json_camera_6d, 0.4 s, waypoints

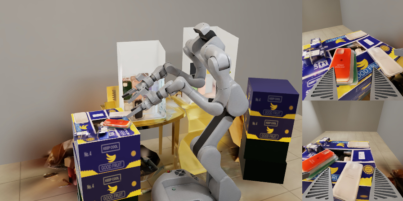R -183 -10 2060, -77 62 -15, -41 -31 86, 119. L -140 87 1885, -79 50 36, 20 -34 92, 105. Base. Camera 815, 0 -94 -34
{"right": {"position": [-0.183, -0.010, 2.060], "rotation": [-0.483, -0.723, -0.493, -0.415, -0.307, 0.857], "gripper": 0.119}, "left": {"position": [-0.140, 0.087, 1.885], "rotation": [-0.577, -0.800, -0.164, 0.203, -0.335, 0.920], "gripper": 0.105}, "base": [0.000, 0.000, 0.000]}

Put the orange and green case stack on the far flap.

{"right": {"position": [-0.183, -0.010, 2.060], "rotation": [-0.483, -0.723, -0.493, -0.414, -0.308, 0.857], "gripper": 0.119}, "left": {"position": [-0.140, 0.087, 1.885], "rotation": [-0.578, -0.799, -0.165, 0.204, -0.336, 0.919], "gripper": 0.106}, "base": [0.017, 0.011, -0.006]}
